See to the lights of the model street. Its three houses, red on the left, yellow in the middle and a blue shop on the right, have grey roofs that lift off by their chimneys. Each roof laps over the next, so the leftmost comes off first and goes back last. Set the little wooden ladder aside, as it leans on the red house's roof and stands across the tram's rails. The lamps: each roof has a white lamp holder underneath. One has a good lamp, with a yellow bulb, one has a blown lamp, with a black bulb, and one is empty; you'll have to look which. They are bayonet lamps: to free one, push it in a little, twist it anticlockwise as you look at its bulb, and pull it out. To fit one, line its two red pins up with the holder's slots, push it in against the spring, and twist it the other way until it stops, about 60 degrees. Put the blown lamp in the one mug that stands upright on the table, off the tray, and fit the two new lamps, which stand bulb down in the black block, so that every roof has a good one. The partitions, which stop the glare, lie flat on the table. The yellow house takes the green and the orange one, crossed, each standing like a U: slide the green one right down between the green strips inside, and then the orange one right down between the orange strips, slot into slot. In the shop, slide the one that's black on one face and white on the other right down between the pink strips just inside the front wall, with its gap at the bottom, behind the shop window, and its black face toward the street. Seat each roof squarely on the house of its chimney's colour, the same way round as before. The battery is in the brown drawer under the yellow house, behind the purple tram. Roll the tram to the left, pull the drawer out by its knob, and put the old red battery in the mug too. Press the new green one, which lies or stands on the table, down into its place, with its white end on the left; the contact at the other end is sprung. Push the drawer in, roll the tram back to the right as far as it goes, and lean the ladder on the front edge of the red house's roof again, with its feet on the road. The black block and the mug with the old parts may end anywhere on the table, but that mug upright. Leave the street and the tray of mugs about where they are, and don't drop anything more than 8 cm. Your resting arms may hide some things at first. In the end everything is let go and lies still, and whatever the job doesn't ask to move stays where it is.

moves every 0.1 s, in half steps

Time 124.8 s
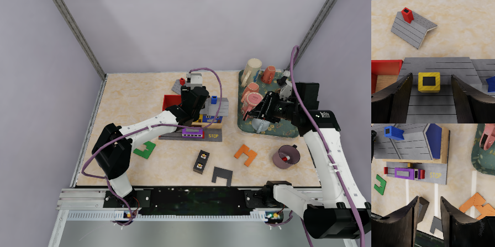C561 R560657348460563566584554499028 L503670381506537593600499494050

L495502497
L495502497
L497502497
L497502497
L497502497
L497502497
L497502497
L497502497
L497502497
L497502497
L497502497498500501460
L497502497498500501460
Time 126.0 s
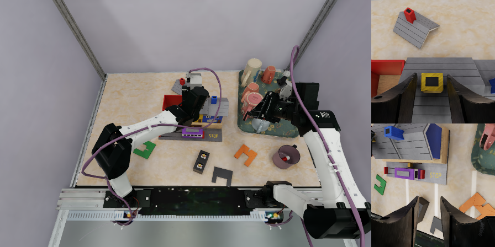C561 R560657348460563566584554499028 L502670381505537593600499495031

L501502496498500501462
L501502496498500501477
L501502496498500501477
L501502496498500501477
L501502496
L501502496
L499502496
L499502496
L502462499505500495490
L505420503511500488490
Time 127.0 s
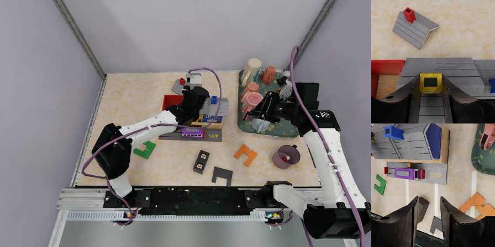C561 R560657348460563566584554499028 L502670381505537593600499495024

L506396502515500483490
L504372501518500480490
L501358498522500479490
L499344498525500475490
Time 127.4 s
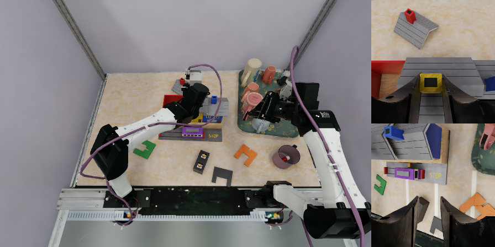C561 R560657348460563566584554499028 L501665380506539592600498495024

L493332496527500474490
L495326497527500474490
L495332497530500473490
L495338497527500474490
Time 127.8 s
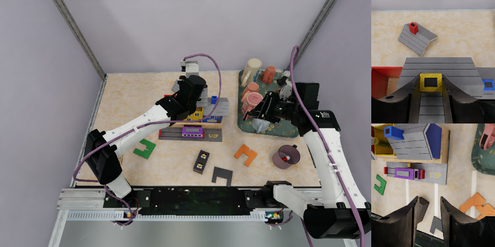C561 R560657348460563566584554499028 L500651379507535594600494495024

L497358497527500474490
L500372500527500476490
L507426504519500484490
L514474510510500492490
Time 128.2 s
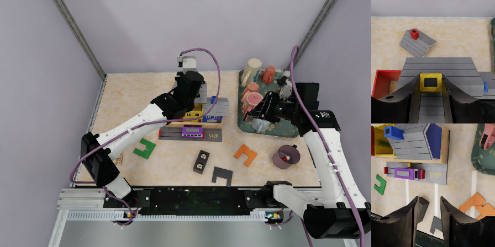C561 R560657348460563566584554499028 L499646378507533594600493495024

L516476510510500492490
L517470513513502491490
L519468513513502489490
L519466513513502489490
L519466513513502489490
L519466513513502489490
L519466513513502489490
L519466513513502489490
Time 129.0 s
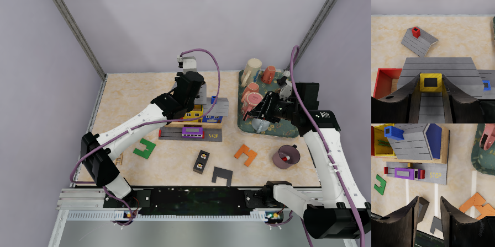C561 R560657348460563566584554499028 L498646378507534594600494495024

L519466513514502487490
L519466513514500487490
L516466510514500487490
L514468510511500488490
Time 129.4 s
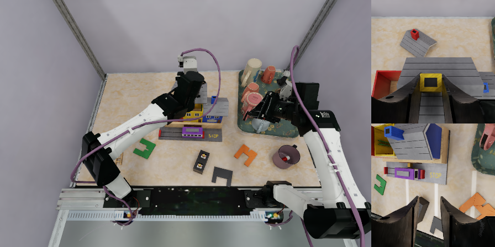C561 R560657348460563566584554499028 L499646379507532594600493495024

L510470509511500490490
L510472509511500490490
L510472509511500490490
L510472509509500490490
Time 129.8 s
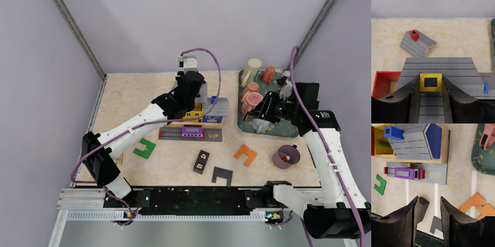C561 R560657348460563566584554499028 L499645379507532595600493495024

L508474508509500490490
L508474508509500490490
L511474507509500490490
L511474507509500490490
L511474507509500490490
L511474507509500490490
L511474507509500490490
L509476506508500492490
